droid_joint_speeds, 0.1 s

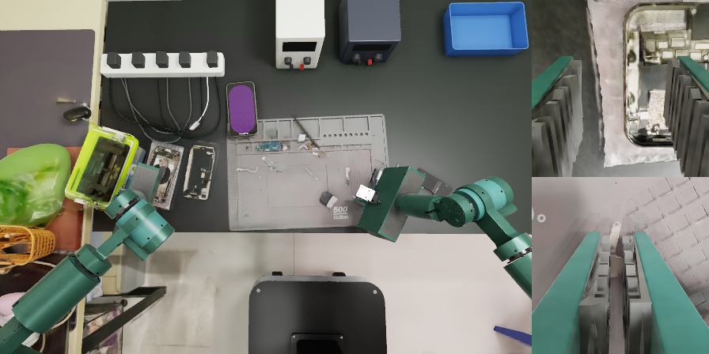R joints -55 97 81 -31 12 54 -42, 472 -74 15, 12 24 -96, 89 -46 0, 5. L joints 51 69 -39 -59 -30 83 -118, 466 453 47, 7 26 -96, 96 -29 0, 30. Camera 421 140 814, 13 3 -99, 1 -100 -3

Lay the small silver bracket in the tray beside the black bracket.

[-0.09, -0.02, -0.06, -0.34, 0.00, 0.23, 0.09, 0.99, 0.00, 0.00, 0.00, 0.00, 0.00, 0.00, 0.00, 0.64]
